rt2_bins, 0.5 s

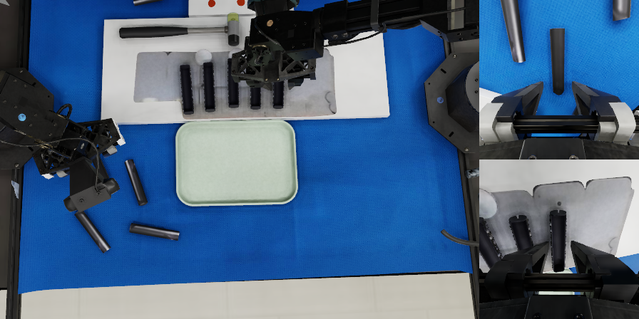R 53 -80 36, -2 -21 -98, -8 -97 21, 32. L -80 288 25, 0 -1 -100, -40 92 -1, 42. Camera -268 10 925, 19 -1 -98, -4 -100 0

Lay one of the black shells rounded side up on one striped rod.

0 122 129 152 131 129 127 122 129 129 121 128 128 128 84
